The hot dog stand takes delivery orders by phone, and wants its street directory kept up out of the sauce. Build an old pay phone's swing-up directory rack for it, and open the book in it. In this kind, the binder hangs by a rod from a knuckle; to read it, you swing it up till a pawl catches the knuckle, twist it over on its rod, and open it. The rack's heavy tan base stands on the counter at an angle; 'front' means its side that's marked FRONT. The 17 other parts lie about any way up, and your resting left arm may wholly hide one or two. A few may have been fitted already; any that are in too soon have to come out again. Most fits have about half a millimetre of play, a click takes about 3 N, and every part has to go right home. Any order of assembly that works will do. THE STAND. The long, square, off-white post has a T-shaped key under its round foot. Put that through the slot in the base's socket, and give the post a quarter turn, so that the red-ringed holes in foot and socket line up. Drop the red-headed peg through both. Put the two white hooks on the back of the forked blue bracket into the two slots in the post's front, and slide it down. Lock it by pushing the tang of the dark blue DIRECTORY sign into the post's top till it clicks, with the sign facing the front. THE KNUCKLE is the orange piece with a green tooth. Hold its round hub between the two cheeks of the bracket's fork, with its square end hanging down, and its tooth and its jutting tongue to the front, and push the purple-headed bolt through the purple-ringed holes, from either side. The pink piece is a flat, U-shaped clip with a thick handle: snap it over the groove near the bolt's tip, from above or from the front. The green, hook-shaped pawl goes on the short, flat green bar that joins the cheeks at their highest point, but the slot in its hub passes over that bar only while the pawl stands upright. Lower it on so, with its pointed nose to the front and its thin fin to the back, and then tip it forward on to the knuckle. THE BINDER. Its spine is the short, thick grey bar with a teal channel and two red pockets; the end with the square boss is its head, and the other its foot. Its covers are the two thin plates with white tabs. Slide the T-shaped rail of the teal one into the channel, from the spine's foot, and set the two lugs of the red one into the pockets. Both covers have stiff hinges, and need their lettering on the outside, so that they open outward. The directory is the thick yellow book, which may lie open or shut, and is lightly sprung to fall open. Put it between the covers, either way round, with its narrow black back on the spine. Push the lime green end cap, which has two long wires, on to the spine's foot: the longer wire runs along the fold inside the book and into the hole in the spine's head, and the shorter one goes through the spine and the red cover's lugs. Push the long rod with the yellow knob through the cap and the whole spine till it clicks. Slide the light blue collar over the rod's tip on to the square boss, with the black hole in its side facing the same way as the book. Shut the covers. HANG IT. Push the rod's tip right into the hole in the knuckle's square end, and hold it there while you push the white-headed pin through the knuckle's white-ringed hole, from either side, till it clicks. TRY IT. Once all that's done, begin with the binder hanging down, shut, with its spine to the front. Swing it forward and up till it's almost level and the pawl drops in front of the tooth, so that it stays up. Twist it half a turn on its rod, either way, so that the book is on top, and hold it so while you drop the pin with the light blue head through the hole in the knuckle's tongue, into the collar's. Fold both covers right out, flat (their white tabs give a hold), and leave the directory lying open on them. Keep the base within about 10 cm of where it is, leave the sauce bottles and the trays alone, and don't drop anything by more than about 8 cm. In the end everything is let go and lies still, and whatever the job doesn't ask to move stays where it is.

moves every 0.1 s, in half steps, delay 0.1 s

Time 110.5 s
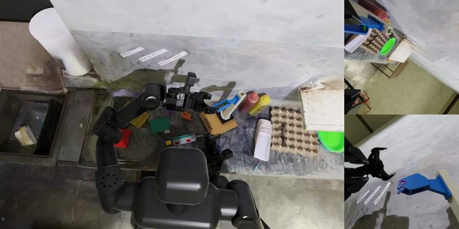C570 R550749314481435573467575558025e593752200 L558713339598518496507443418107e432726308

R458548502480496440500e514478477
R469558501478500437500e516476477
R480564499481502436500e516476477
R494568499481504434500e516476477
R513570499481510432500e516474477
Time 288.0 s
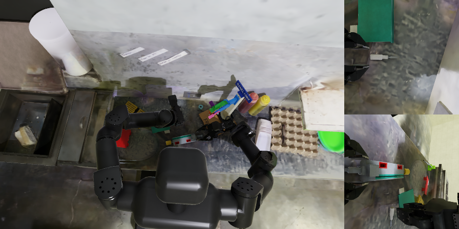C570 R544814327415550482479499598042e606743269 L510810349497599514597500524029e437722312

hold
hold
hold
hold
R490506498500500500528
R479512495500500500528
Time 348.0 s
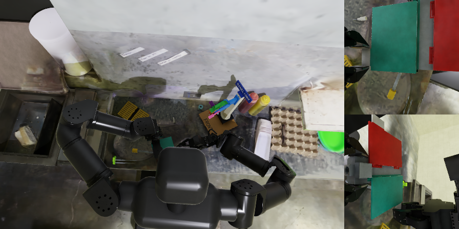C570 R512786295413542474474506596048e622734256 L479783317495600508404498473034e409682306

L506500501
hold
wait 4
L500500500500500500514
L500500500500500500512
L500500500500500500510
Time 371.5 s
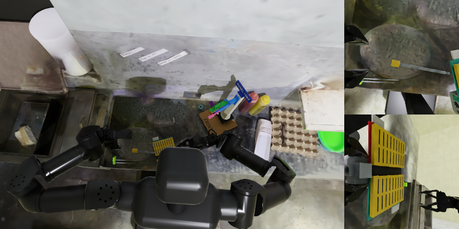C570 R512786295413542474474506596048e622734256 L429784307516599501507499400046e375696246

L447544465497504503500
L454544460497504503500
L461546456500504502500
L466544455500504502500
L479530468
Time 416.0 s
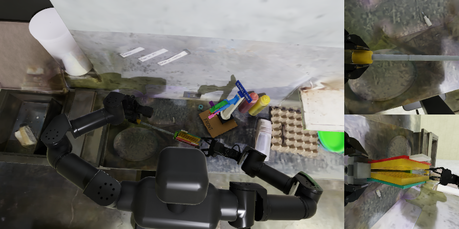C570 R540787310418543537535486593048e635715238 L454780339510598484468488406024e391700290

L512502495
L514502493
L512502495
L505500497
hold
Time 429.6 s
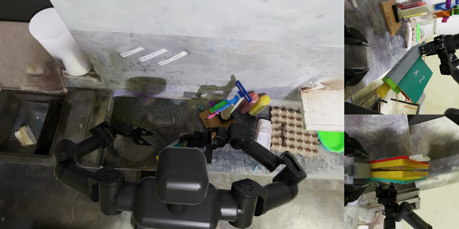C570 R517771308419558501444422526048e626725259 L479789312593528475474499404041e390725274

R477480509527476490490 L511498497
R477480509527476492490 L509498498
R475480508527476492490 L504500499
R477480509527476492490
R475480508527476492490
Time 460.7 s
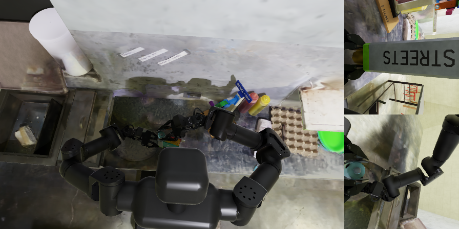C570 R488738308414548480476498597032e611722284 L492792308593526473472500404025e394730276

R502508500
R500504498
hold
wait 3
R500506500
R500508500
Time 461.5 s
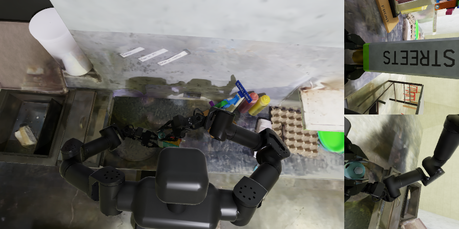C570 R488739308414548480476498597032e611723283 L492792308593526473472500404025e394730276

R500510500
R502510500
R502510500
R500510500
R500510500
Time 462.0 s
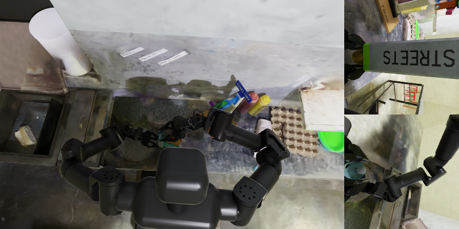C570 R488742308414548480477498597032e611724282 L492792308593526473472500404025e394730276

R500510500
R502510500
R500506500
hold
hold
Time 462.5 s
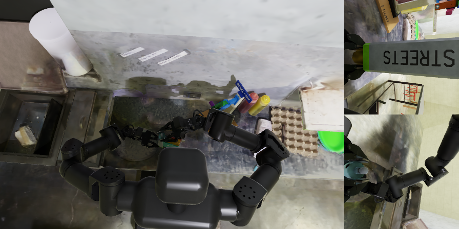C570 R488743308414548480477498597032e611724282 L492792308593526473472500404025e394730276

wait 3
R500502500
R500504500
R500504500500500500514
R502502500500502500514
R502502500500502500512
hold
hold
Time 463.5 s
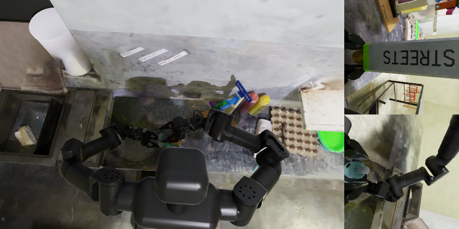C570 R488744309414548481477498597044e612725281 L492792308593526473473500404025e393729275

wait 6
L469496493e486490488
L408490480500498498490e465468467
L388492477e458462461
R501504502 L438502485e478478478
L486504490
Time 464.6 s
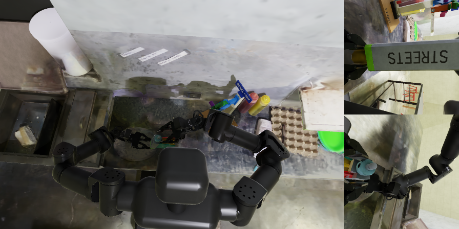C570 R488744308414547480477498597045e612725281 L477790306593525475474501403025e388725271

L499502494
L501502494
L501502494
L499502496
L499502496
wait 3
R498498493502500500500
R497498487506500501500
R491496486506500501500
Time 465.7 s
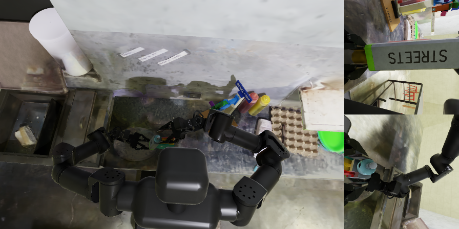C570 R488744308414548482478497597045e612725281 L476790305593525474473500404025e388724270

R485496486504500501500
R483494486504500501500
R483494486504498501500
R489496487501498502482
R494498490500498502482
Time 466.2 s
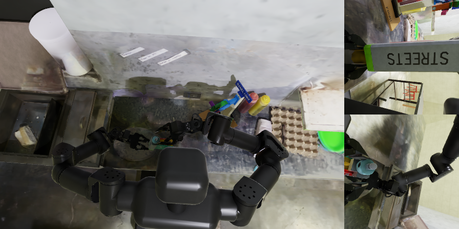C570 R485743306413548485479493598043e611725282 L476791305593526474473500404024e388725270

R498498493500498500488
R499498496
R499498496
R497498495
R499500496
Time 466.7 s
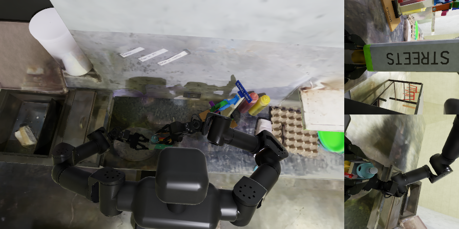C570 R485743306413548485479492597030e610725282 L476791305593526474473500404024e388724270

R490498498499498496500
R481496502496498491500
R485496503498500493500
R488496505499500494500
R486498505498500491500
R484498506498500491500
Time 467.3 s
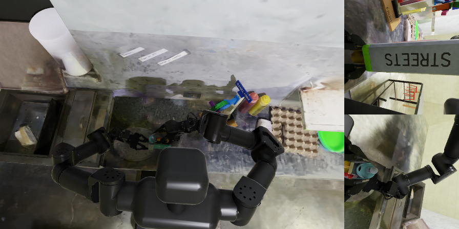C570 R481743306417553483478496597030e606724287 L476791305593526474473500404024e388724270

R486498505500500492500
R488498505499502494500
R488498505498500493500
R490498506498500493500
R490498506
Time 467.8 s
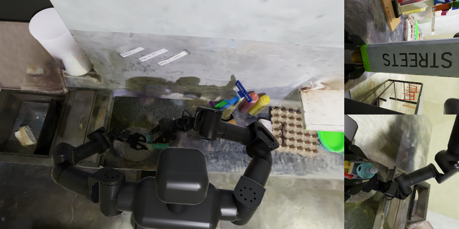C570 R478742307420558482478499597030e600722292 L476791305593526474473500404024e388724270

R491498504499500496500
R491500504499500494500
R490500506499500494500
R491498504499500496500
R491498504499502496500
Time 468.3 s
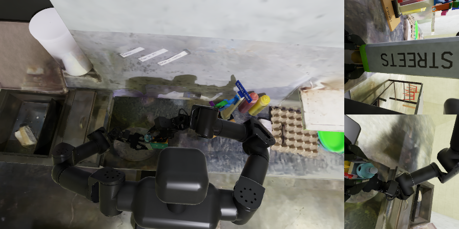C570 R476742307423561481477501597030e596720296 L476791305593526474473500404024e388724270

R491500504499502494500
R490500506499500494500
R490500506499500496500
R491500504497500495500
R495500503
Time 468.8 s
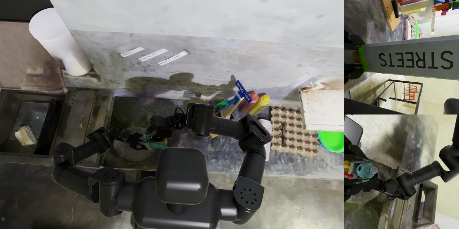C570 R474742308426565481478503597030e592719298 L476791305593526474473500404024e388724270

R497498503
hold
hold
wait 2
R500500502500500500516
R500500502500500500516
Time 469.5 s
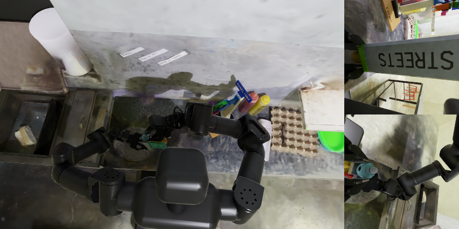C570 R473742308427565481478504597032e590718299 L476791305593526474473500404024e388724270

R500500500500500500512
hold
hold
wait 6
R506500499501502502500e512506493
R519498505502510511500e537516476
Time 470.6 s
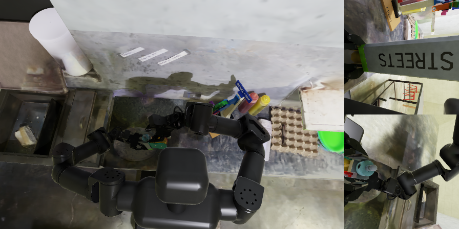C570 R473742309427565481478504598046e592719298 L476791305593526474473500404024e388724270

R540496512502522519500e570528449
R563496511503530523500e594534424
R577496504503534523500e608528403
R583496495501538521500e607516390
R581496487502536517500e597500388
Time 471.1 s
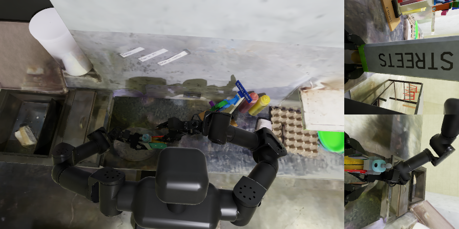C570 R486740311414551502502498600046e610724283 L476791305593526474473500404024e388724270

R573498479501532513500e581486396
R557500477499524506500e559480418
R535502484500514502500e533484450
R514500493500506502500e513494479
R504502499
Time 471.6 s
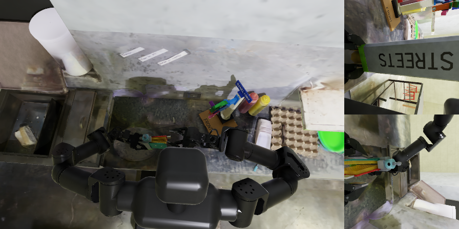C570 R500739307413544521523499597046e626721263 L476791305593526474473500404024e388724270

hold
hold
hold
R499500512502504500500e498504501
R496506544501514506500e491516504
R493518587501526513500e480534506
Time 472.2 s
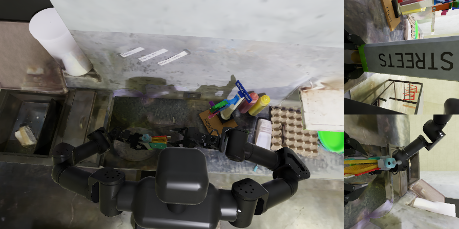C570 R500739309413542524526498597046e626723263 L476791305593526474473500404024e388724270

R496540618498538516500e468552505
R502566636496548518500e458564502
R511596643496554516500e447574498
R520630630495558511500e439580489
R526658605492558506500e430582481
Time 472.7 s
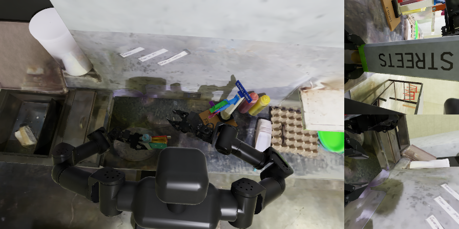C570 R502752343425530559562503578046e616736263 L476791305593526474473500404024e388724270

R528680571491556502500e426580474
R527686535492554498500e424574467
R521680499491546494500e423566461
R511664470492538492500e425556459
R505640454494532490500e433546461
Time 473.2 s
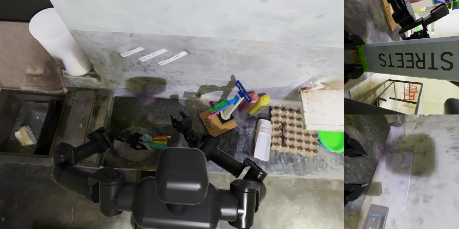C570 R510793357461532586592504540046e598754256 L476791305593526474473500404024e388724270

R498612448496524491500e442534466
R495580453498516493500e456524471
R495548468499508496500e474514481
R497520485e489506493
R499506496
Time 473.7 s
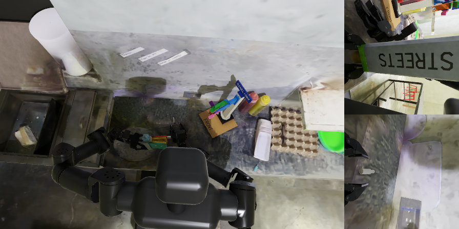C570 R510814347478535591597499524046e587761249 L476791305593526474473500404024e388724270

hold
hold
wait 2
R497504512500500500484
R497508522500500500484
R499508529500498500489
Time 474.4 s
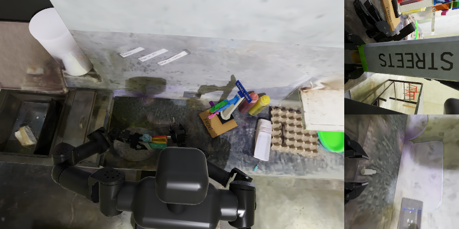C570 R510815348478536591597499524037e586761249 L476791305593526474473500404024e388724270

R501504521
R499504520
R495506521
R498504516
R498502516
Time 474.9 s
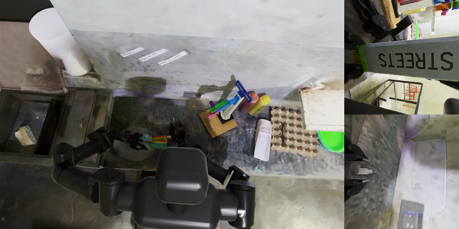C570 R509817353477536591597499525031e583762252 L476791305593526474473500404024e388724270

R498504516
R498502518
R500502510500502500470
R499500506500502502470
R501498502500500502481
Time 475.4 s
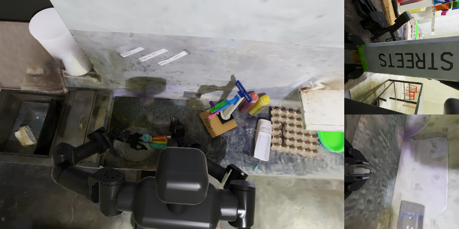C570 R509818356478536591597499524016e581762254 L476791305593526474473500404024e388724270

R501500502500500500489
R502500500500500500489
R502500500500500500489
R502488500
R502476500
R500468502
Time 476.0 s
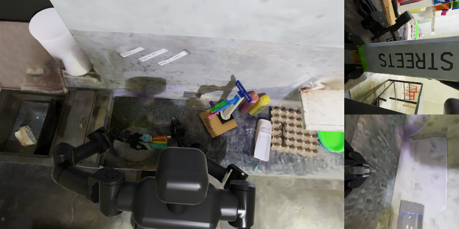C570 R509817356478536591597499524012e581762254 L476791305593526474473500404024e388724270

R500466502
R500466502
R500480502e514492512
R500492502e508494510
hold
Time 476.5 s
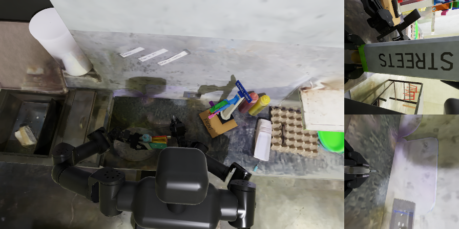C570 R509811356478536591597500524012e585760255 L476791305593526474473500404024e388724270

hold
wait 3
R502498499e500500498
R503492497504500501490e503502488
R506484493506500501490e502506476
R512476486510500500490e505508462
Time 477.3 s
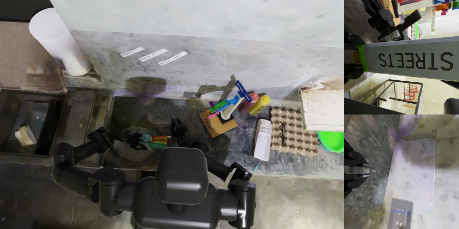C570 R509809356477534591597499524012e586760254 L476791305593526474473500404024e388724270

R520466484513502499490e507508452
R529462480515502499490e508508440
R541454477517502496490e511508431
R558454473519506490490e513504421
R571450472520508486490e512500415
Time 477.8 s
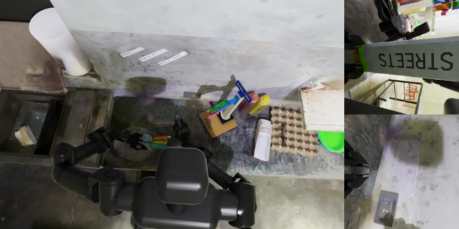C570 R516798352479521596597492523012e588762240 L476791305593526474473500404024e388724270

R582448466521508480490e514494409
R593446463523508475490e517486405
R599446456522508468490e517480403
R604444451520508462490e518472401
R603444447519508455490e518464401
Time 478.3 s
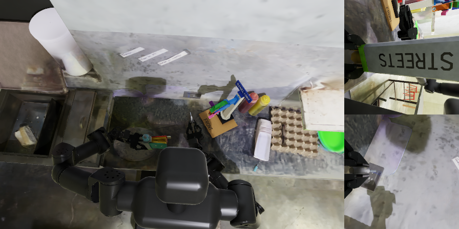C570 R537782343487503599593466514012e591759218 L476791305593526474473500404024e388724270

R600446444517508448490e519456406
R593446440513506446490e520450410
R584446440512504443490e519444414
R576446442510502441490e519438422
R565448446506500440490e519436430
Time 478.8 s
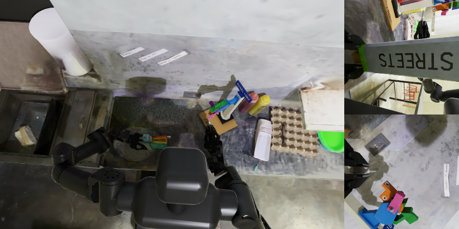C570 R559767330489493599566425502012e596748197 L476791305593526474473500404024e388724270

R551450449504498441490e517436438
R540454454505498446490e517438446
R532458460504496450490e515440456
R523464466501496455490e513446464
R517468471501496461490e511452472
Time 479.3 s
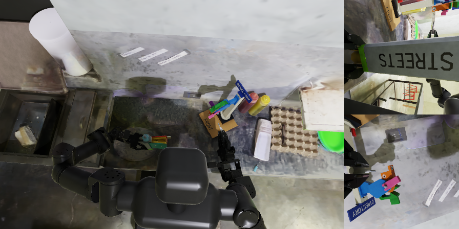C570 R569755318483495598522402499012e600733183 L476791305593526474473500404024e388724270

R511476478501498469490e509460480
R506484485500498475490e508472485
R502490490499498485490e504482491
R503496497e501492496
hold
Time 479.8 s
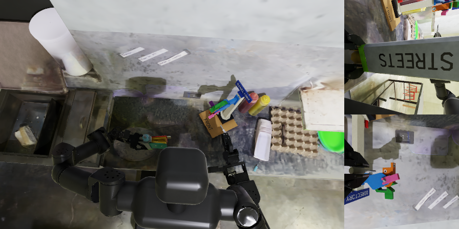C570 R571750314480498598501400498012e602725179 L476791305593526474473500404024e388725270

hold
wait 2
L509504506500496500490e501504502
L532514522500490500490e512516509
L564528542500484500490e529536517
L598536563500478498490e547554526
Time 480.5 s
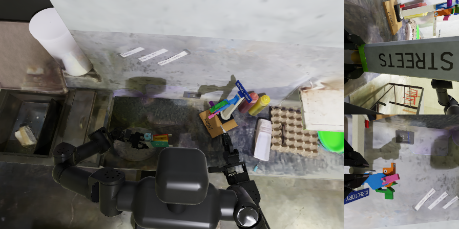C570 R571750314480498598500400498013e602725179 L479793308594527480479500402024e390727271

L621542578500470498490e563566530
L638546587500466498490e575572530
L649544589500462498490e590574528
L653540592502456499490e599574524
L652532586502454500490e607568518
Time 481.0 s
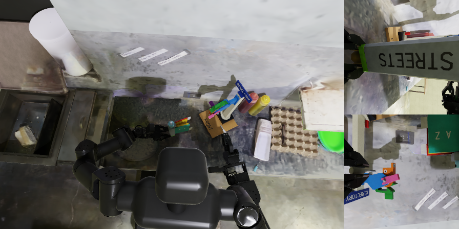C570 R571750314480498598500400498013e602725179 L510805331595527511512501401024e407742278

L644526576500456502490e611560510
L633516565498458500490e612552504
L616510555498460501490e607542501
L599506540497464503490e596530496
L582498528498472501490e581522495
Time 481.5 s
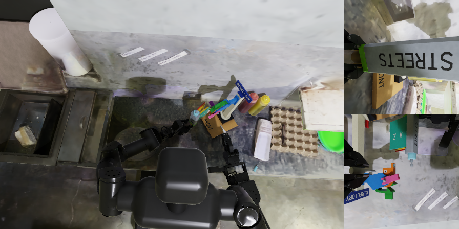C570 R571750314480499598500400498013e602725179 L541813350582531548550502413024e432755280

L560496516500480502490e563514495
L537496509500488500490e540508495
L522494501e519504498
L513494499
L511492498
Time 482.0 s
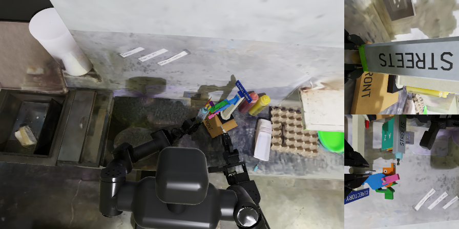C570 R571750314480498598500400498013e602725179 L550814353574534558561502421024e443758279

L513490497
L513492497
L509494498
L504496499
hold
